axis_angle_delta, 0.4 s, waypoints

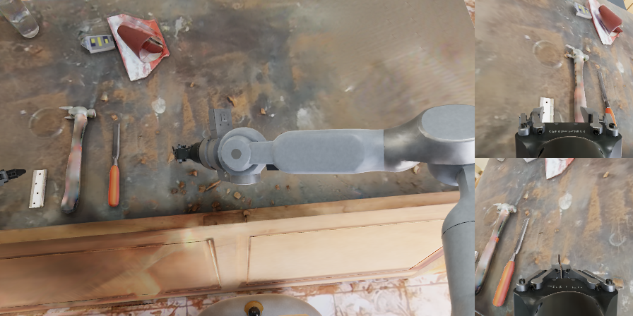R 501 173 55, 37 52 -77, 19 -85 -48, 3. L 460 542 108, 50 -37 -78, -1 -90 43, 63. Camera 106 58 973, 37 -4 -93, -10 -100 0

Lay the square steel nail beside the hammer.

right position: 0.8 4.6 0.0; rotation: 0.59 0.22 -0.78 11.5; gripper: 0.0
left position: 0.0 0.0 0.0; rotation: -0.93 -0.28 0.22 0.4; gripper: 6.4
